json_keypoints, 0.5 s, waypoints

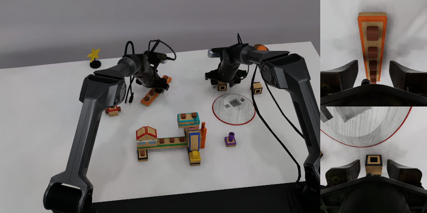R 536 -189 28, 34 -1 -94, 3 100 0, 53. L 546 54 33, 39 -31 -87, 63 78 0, 53. Camera -489 151 1047, 68 -7 -73, -11 -99 0
{"right": {"points": [495.6, -187.8, 140.7, 535.5, -225.8, 28.0, 537.4, -152.4, 27.8]}, "left": {"points": [499.7, 90.5, 136.9, 569.3, 82.0, 32.9, 523.7, 25.2, 32.6]}}

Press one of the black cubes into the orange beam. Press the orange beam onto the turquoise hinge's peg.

{"right": {"points": [498.0, -187.8, 134.1, 538.4, -225.5, 21.5, 540.6, -152.2, 21.6]}, "left": {"points": [501.8, 89.5, 124.7, 572.3, 81.0, 21.3, 526.6, 23.8, 20.8]}}
